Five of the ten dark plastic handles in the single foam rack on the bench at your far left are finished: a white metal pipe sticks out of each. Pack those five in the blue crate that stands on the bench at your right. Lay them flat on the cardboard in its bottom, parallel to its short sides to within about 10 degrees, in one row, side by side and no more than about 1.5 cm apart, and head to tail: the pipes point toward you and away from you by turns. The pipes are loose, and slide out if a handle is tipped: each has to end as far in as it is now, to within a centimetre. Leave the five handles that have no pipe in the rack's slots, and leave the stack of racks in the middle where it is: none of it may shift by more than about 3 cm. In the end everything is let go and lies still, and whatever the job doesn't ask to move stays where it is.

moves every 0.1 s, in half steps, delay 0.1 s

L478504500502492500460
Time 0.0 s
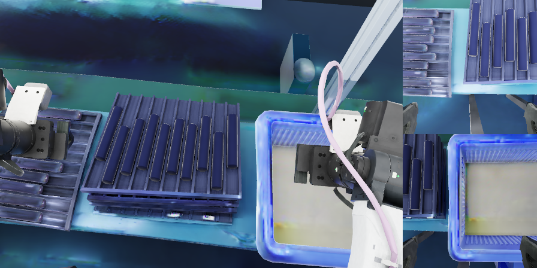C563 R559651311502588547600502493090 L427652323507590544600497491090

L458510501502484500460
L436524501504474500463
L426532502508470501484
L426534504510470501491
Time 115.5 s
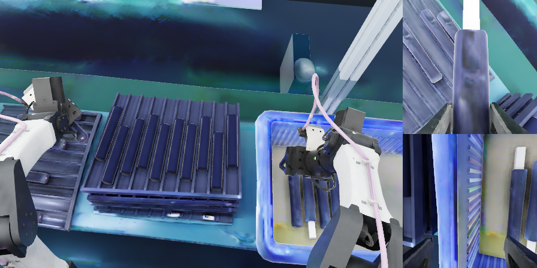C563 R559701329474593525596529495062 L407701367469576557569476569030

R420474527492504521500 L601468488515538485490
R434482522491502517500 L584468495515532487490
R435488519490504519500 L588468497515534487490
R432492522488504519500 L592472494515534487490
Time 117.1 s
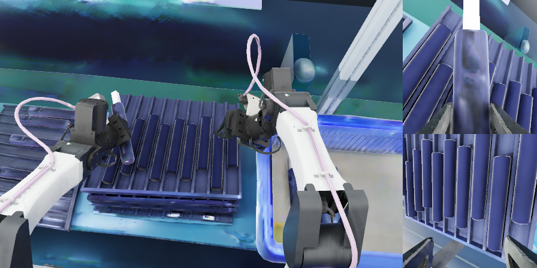C563 R516689343447583517584554493062 L452696355517572568587456525030

R417498539493502511500 L607488479512538479490
R432500532495502508500 L593486482510532481490
R434504530495502506500 L589486485510532479490
R442506529494504504500 L585488485510530479490
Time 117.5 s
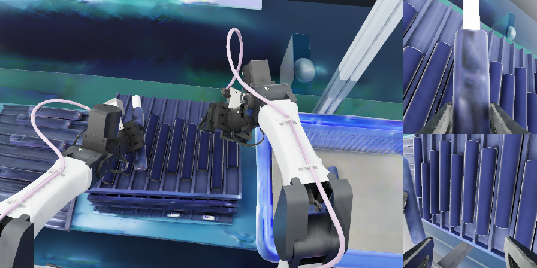C563 R504687347444582515582557493062 L464697351529570565587452513030

R441506535 L585492483508530479490
R444508531 L583496481506528481490
R454510526 L573498484507526483490
R466512525 L561504487505522484490
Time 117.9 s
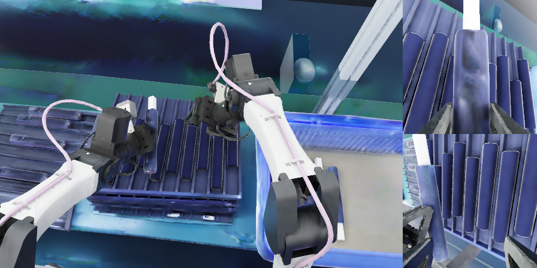C563 R496685350443580515581559492062 L472696349538567564585448503030

R474516524 L553506488503520486490
R478518522 L549504488501518486490
R480518522 L547502488503518486490
R480518520 L545502488503518488490
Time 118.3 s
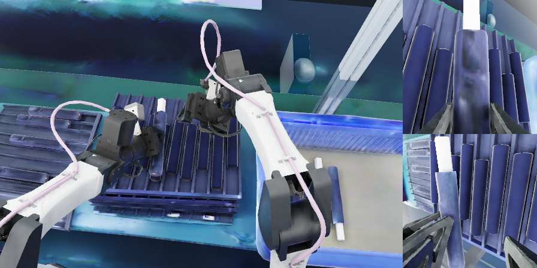C563 R493685352442580515580559491062 L476697348542566562584446500030

R480516522 L543502488503518488490
R480516520 L543504488501516488490
R485518517 L537502489501514488490
R491518515 L533502491501514490490
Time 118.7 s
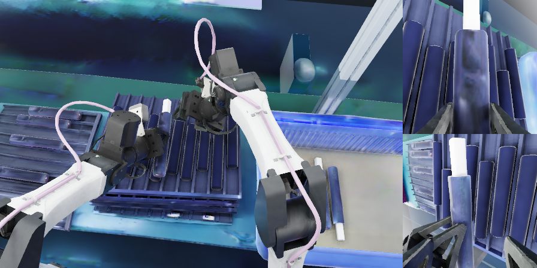C563 R490685353442580515580559491062 L478697348545565561583445497030

R495520514 L529500492501512490490
R497518516 L527500492501512490490
R497518516 L527498492501512490490
R497518514 L527498492501512490490
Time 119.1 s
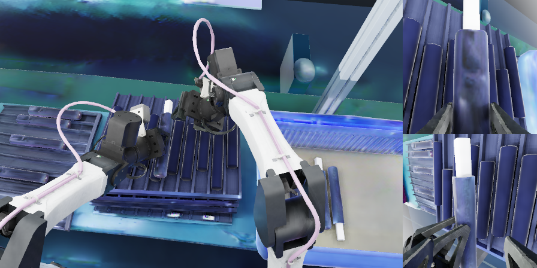C563 R490685353442580515580559491062 L479697347546565561583444496030

R497518510 L521498492501510492490
R499510506 L514500495501506494490
R498502504 L508500497
R500498502
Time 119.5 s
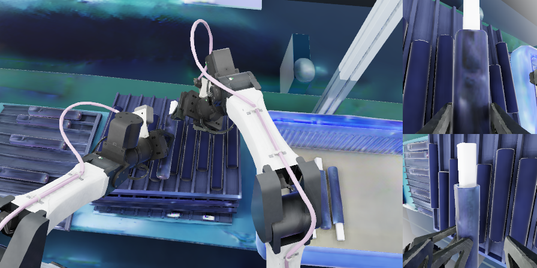C563 R489688354444581515581558490062 L482697346551563559581441493030

R500498502
hold
hold
hold
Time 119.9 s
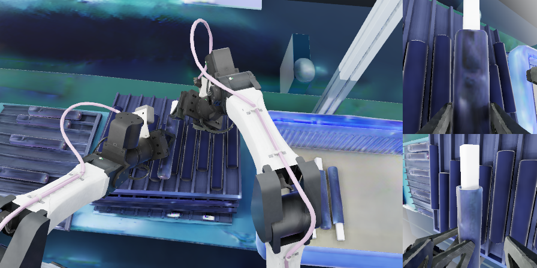C563 R489688355444581515581558490062 L482697347552562559580441492030

R492510503
R484524505
R477538508
R472548506
R476550504
R486542501
